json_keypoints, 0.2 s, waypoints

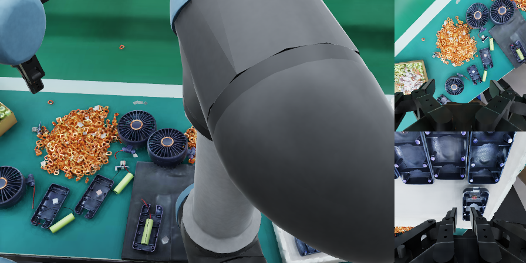R 204 -360 67, -17 56 -81, -96 -29 0, 21. L 333 194 302, -1 0 -100, -67 -75 1, 85. Camera -114 -116 838, 54 3 -84, 5 -100 0
{"right": {"points": [224.5, -427.4, 163.6, 223.9, -353.7, 66.7, 184.6, -365.6, 66.6]}, "left": {"points": [334.9, 194.5, 422.2, 298.2, 155.4, 302.7, 368.1, 233.6, 301.7]}}

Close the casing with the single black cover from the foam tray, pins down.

{"right": {"points": [224.3, -426.1, 155.5, 223.4, -352.5, 58.5, 184.1, -364.4, 58.5]}, "left": {"points": [335.0, 194.2, 421.8, 298.2, 155.1, 302.3, 368.2, 233.4, 301.3]}}
